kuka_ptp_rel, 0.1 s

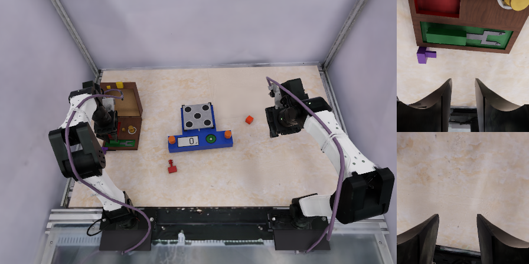R joints 14 76 67 -57 1 1, 275 -244 170, 39 8 -92, 22 -98 0, 46. L joints 16 102 79 -62 2 9, 299 394 95, 7 -1 -100, 13 -99 2, 29. Camera -169 10 967, 49 4 -87, 0 -100 -4

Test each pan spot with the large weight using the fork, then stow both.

R: GRIP(46.4)
L: PTP_REL {A1 0.39, A2 0.02, A3 -0.04, A4 -0.17, A5 1.16, A6 4.38}
L: GRIP(27.8)
